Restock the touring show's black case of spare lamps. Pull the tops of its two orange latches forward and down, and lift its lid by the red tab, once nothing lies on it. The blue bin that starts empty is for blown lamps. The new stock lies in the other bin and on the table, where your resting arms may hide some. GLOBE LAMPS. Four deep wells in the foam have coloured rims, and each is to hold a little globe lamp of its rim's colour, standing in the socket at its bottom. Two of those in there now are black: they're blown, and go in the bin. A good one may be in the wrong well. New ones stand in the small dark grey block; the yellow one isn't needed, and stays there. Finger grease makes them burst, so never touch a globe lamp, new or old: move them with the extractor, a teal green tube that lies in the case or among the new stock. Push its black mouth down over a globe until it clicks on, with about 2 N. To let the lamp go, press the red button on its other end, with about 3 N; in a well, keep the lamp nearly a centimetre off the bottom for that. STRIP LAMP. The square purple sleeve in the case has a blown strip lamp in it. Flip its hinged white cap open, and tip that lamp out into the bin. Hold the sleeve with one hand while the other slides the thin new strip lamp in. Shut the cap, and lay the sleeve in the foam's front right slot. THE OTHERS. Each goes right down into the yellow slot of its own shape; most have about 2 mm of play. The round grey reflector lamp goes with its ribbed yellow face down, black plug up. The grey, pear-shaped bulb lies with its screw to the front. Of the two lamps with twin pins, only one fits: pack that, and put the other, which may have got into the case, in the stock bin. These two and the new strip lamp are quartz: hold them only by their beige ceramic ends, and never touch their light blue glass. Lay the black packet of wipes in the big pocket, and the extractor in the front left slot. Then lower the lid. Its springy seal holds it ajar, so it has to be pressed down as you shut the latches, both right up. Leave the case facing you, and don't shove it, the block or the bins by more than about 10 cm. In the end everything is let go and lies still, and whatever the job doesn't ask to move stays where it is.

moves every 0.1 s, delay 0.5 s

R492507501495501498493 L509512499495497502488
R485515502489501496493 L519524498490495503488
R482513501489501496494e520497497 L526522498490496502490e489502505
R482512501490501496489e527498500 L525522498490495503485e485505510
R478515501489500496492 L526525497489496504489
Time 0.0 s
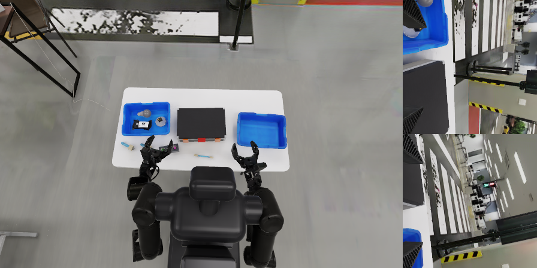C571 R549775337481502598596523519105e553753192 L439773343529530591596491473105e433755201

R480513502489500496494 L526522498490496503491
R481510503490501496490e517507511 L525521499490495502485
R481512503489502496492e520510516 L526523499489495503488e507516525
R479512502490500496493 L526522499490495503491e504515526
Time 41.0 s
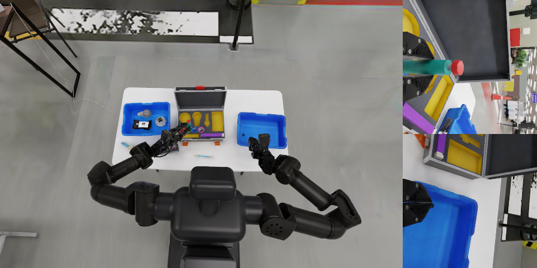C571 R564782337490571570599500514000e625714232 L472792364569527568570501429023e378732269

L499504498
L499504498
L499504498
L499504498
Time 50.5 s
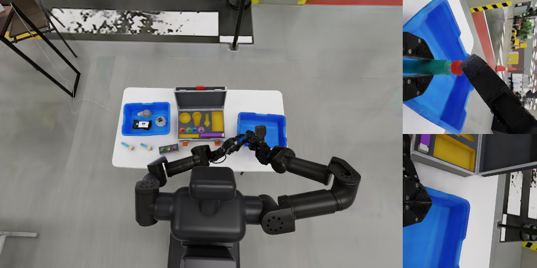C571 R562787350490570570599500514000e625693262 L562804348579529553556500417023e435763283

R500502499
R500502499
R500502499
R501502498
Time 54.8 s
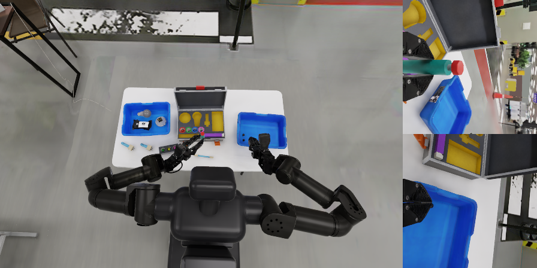C571 R564781337490571570599500514000e627707235 L492779339568529568571500429023e376731261

L461512493499497502490
L473509495
L473512494499498501490
L468511494
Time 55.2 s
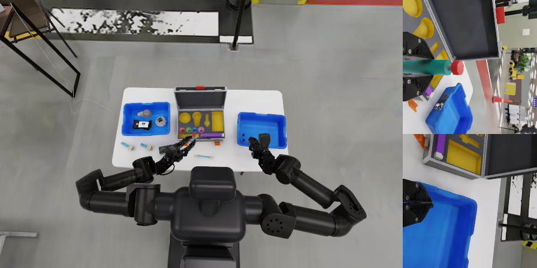C571 R564781337490571570599500514000e627707235 L480779338566528570573500432023e371722258

L461515493498498502490
L472511495498498502490
L474513495499498501490
L469514494499498500490
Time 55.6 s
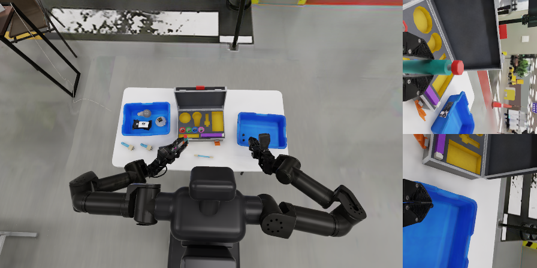C571 R564781337490571570599500514000e627707235 L468780337563528572575500434023e369714256

L462519493499497502490
L473514495
L475515494499498501490
L470516494
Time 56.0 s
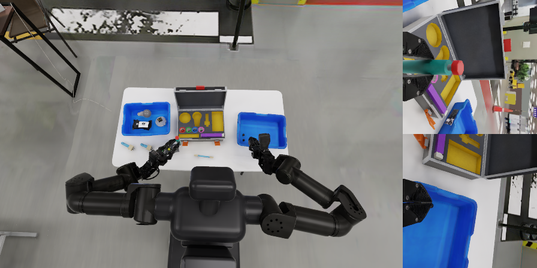C571 R564781337490571570599500514000e627707235 L456783335561528574577500436023e368709255

L466520493498498501490
L474516495
L482517495499498501490
L486517496
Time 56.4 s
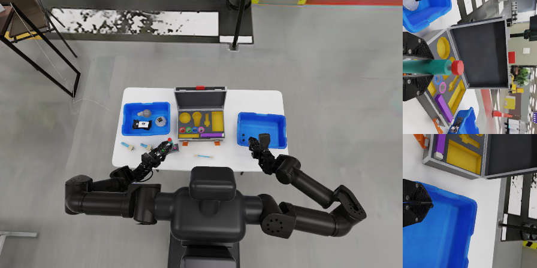C571 R564781337490571570599500514000e627707235 L445787334559528576579500439023e367708254

L488517496
L490514497
L492512497
L493511497
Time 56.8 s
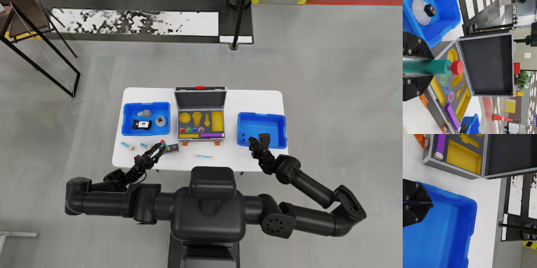C571 R564781337490571570599500514000e627707235 L434792333557528577581500441023e367709253

L493510497
L494509497499499501490
L494509497
L495509497
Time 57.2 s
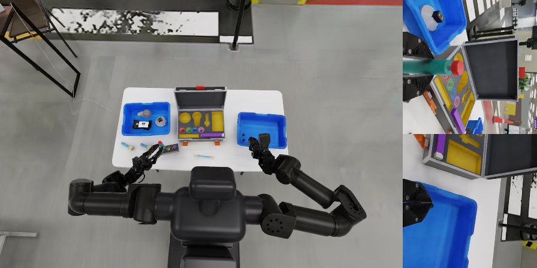C571 R564781337490571570599500514000e627707235 L430797332556528578581500442023e368713253

L496507497
L498504497
L499503497
L499503497
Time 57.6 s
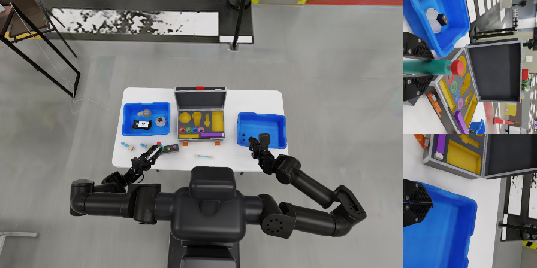C571 R564781337490571570599500514000e627707235 L428799332555528578582500442023e369715252

L499503497
L499503497
L499502498
hold
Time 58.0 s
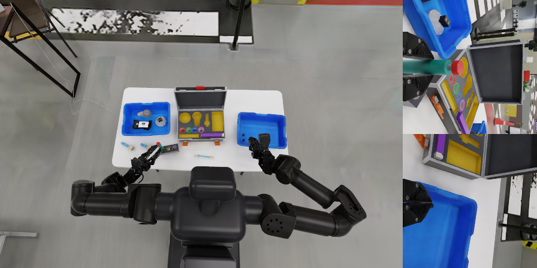C571 R564781337490571570599500514000e627707235 L427800332555529579582501443023e369716252

hold
hold
Re497512494
Re494525487
Re490533484
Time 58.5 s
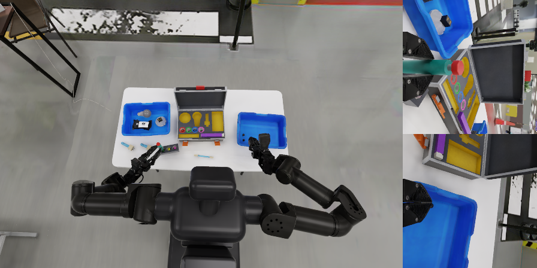C571 R564781337490571570599500514000e627708235 L427801331555529578582500443023e369716252

R499499502e488535485
R498501500e485538486
R496501500e482541487
R495500501e479544489
R495500501e477545491
R496500501e474544492
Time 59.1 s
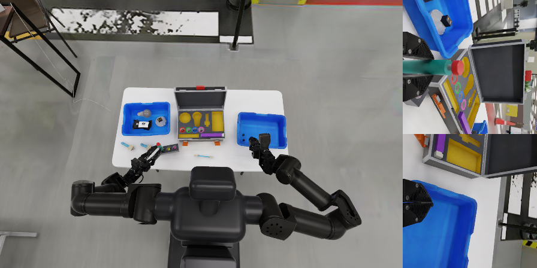C571 R564781337491571570599500513000e624715231 L427801331555529578582500442023e369716252

R497500500e479534495
R497500501
hold
R499502499
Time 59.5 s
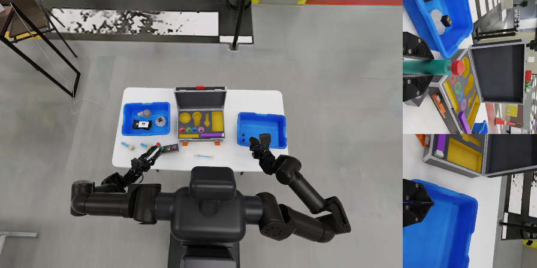C571 R565781337491571570599500513000e620726226 L427801331555529578582500442023e369716252

hold
hold
hold
hold
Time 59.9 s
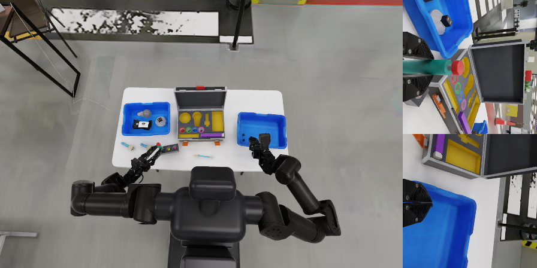C571 R564781337490570570599500514000e616733224 L427801331555529578582500442023e369716252

hold
hold
hold
L501501500
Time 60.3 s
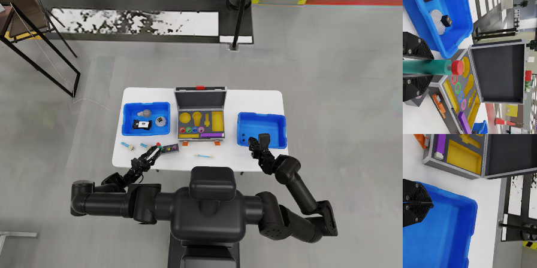C571 R563782337490571570599500514000e614736224 L427801331555529578582500442023e369716252

L502501500
L502501500
L502501500
L503501500
L502501500
L502504500
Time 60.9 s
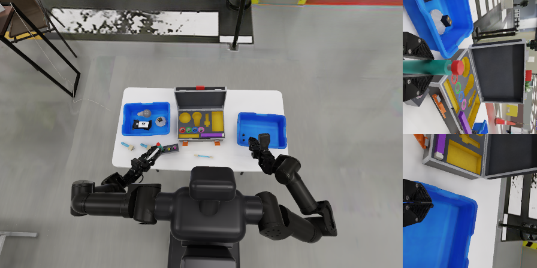C571 R564782337490571570599500514000e614736224 L427801331555529578582501442023e369716252

L501506500
L501507501
L501507501
L501505501
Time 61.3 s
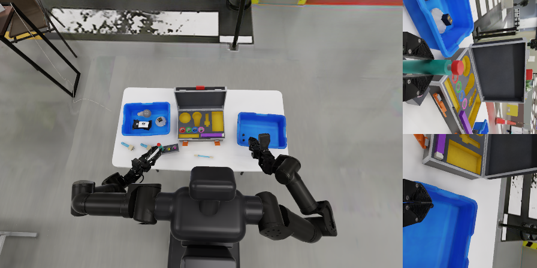C571 R564782337490571570599500514000e614736224 L427802331555530578582501442023e369716252

L500504501
L501505501
L501505501
L501506501
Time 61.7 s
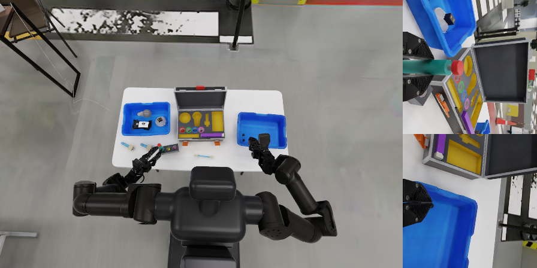C571 R564782337490571570599500514000e614736224 L427804330555530578582501442023e369718252

L501506501
L501505501
L500507500
L500500500
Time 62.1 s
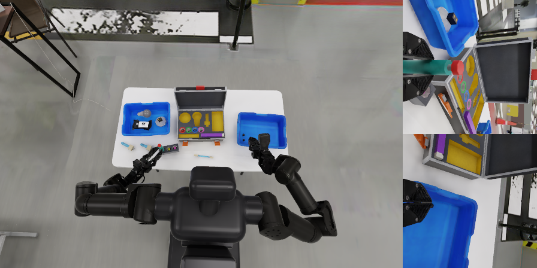C571 R564782337490571570599500514000e614736224 L427806330555530578582500442023e370721251

L500500500500500500490
hold
hold
hold
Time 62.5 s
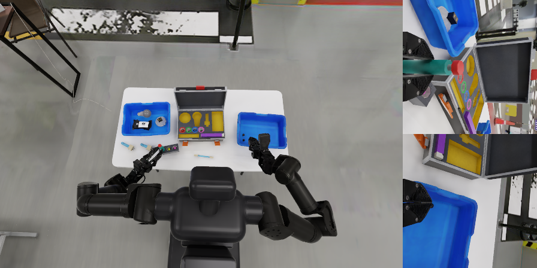C571 R564782337490571570599500514000e614736224 L428807331555528578582500442023e371722251

hold
R503500499500500499500e502498501
R511502498499500496500e504493500
R523506496498501492500e508486500
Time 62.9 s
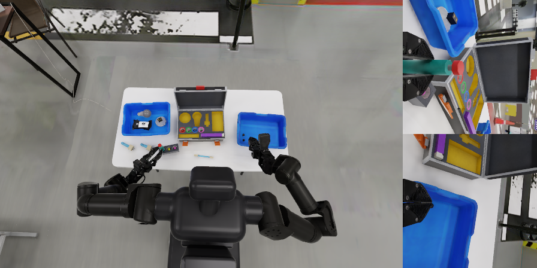C571 R564782337490571570599500514000e614736224 L427807331555528578582501442023e371723251

R535508494497502489500e512479499
R545508493496503486500e515473500
R551505493496502483500e517467503
R553501495496501480500e517462507
R553496499496499478500e517459513
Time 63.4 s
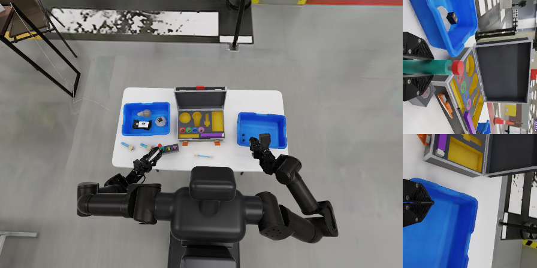C571 R566782337493571570599497514000e615734224 L428807331555528578582501442023e371723251

R548491504497497477500e516457520
R540487511498495477500e514457527
R526485519498492478500e510460536
R510484527500489479500e506465544
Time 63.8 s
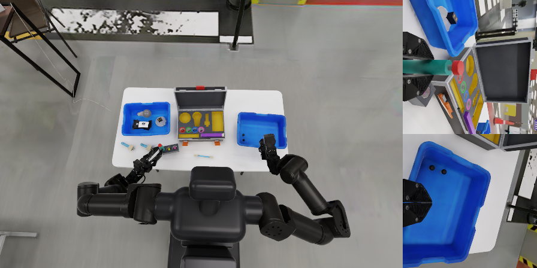C571 R584784335510574567596476512000e621723225 L428807331555528578582500442023e371723251

R491486534501486482500e501472551
R469493538502484486500e496482558
R449498541503482489500e490494563
R428506538503481494500e484507564
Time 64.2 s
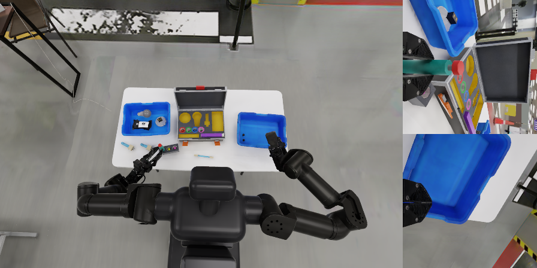C571 R602779338530569566583447518000e626707235 L428807331555528578582500442023e371723251

R410511532503481499500e477520563
R397515523503482504500e471531559
R388516513503484509500e466542551
R384515503503487513500e461551542
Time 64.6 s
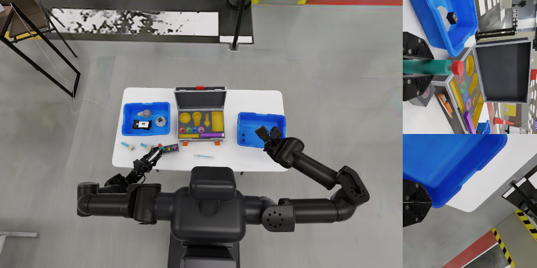C571 R595773353531559574563429530000e626697255 L428807331555528578582500442023e371723251

R385512493501490517500e457557532
R391507487499493520500e455559520
R400500483498497522500e453560509
R412496481497501523500e452559499
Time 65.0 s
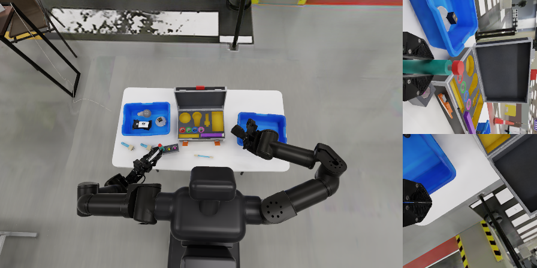C571 R558776365510554583553426541000e616705279 L428807331555528578582500442023e371723251

R425493482495504523500e453556491
R440492485493506522500e455550483
R453492488492508521500e457545478
R465495490491510519500e460539475
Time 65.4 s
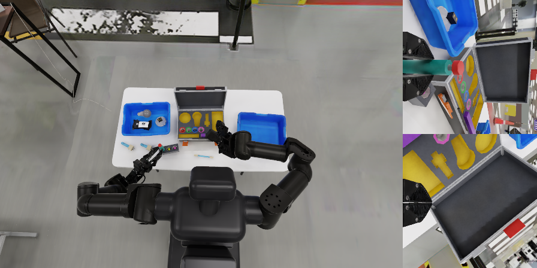C571 R513778362486552584564440547000e599726291 L428807331555528578582500442023e371723251

R475497492491510517500e463532474
R483499495491510515500e468526475
R489502497491509512500e472520477
R493503497493508509500e477515481
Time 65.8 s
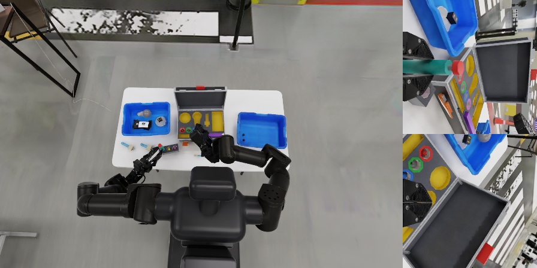C571 R484774356474551582581466547000e580747288 L428807331555528578582500442023e371723251

R497504498495506506500e484510485
R498504498496504504500e490506491
R499502499498502502500e495502496
R499501499
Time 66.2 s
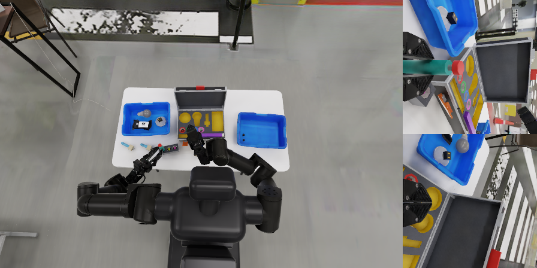C571 R474772353473554580592490538000e567759279 L428807331555528578582500442023e371723251

hold
hold
hold
hold
